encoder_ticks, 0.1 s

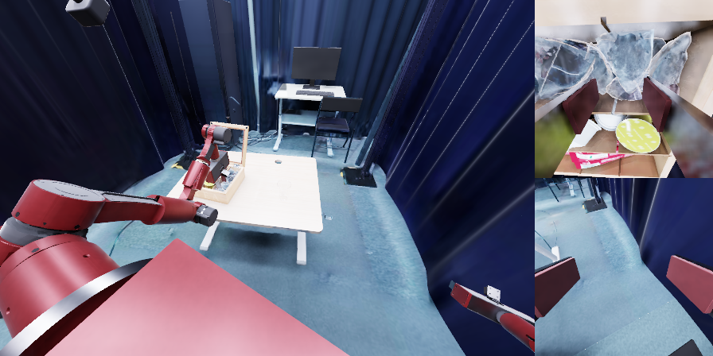R joints 114 -76 -83 -88 16 67 -7, 630 -437 -14, 74 -2 -67, -3 -100 0, 92. L joints -128 -79 84 -86 -6 122 84, 570 598 70, 6 1 -100, -97 -24 -6, 47. Torso joints 431. Base. Head 31 39. Camera 83 30 674, 67 40 -63, 51 -86 0
3348,1186,1106,1041,2233,2810,1974,92,590,1148,3009,1066,1980,3437,3003,47,431,0,0,2048,2404,2490

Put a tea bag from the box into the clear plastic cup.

3348,1186,1106,1041,2233,2810,1974,92,598,1147,3008,1075,1980,3425,3003,42,431,0,0,2048,2403,2490
